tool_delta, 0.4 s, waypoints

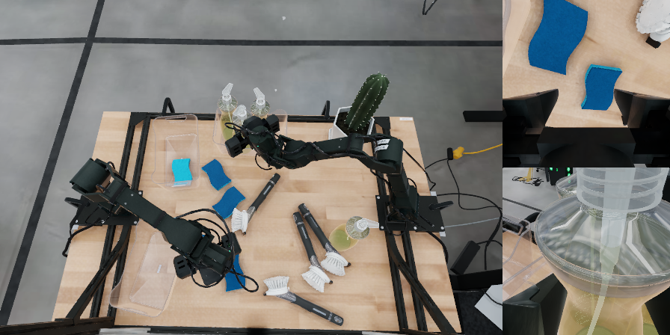R -23 881 540, -52 34 78, 83 0 56, 48. L -103 963 120, 18 98 -10, 91 -13 38, 79. Camera 1039, 1 92 40, 100 -1 0

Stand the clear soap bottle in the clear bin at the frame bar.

R503500495500500500514 L490508509503504501501
